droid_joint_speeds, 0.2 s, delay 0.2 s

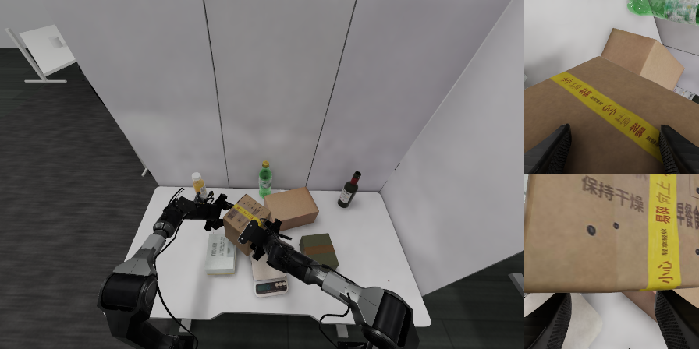R joints 57 101 -80 -35 45 13, 329 31 218, 62 27 -74, 74 -52 43, 59. L joints -3 95 -74 -48 51 -25, 405 154 216, 38 -63 -68, 57 -42 70, 61. Camera -42 19 956, 66 2 -75, 4 -100 1

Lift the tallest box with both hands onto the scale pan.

[0.06, -0.44, 0.58, -0.12, -0.10, 0.16, 0.39, -0.41, -0.20, 0.33, 0.05, -0.41, -0.29, 0.39]
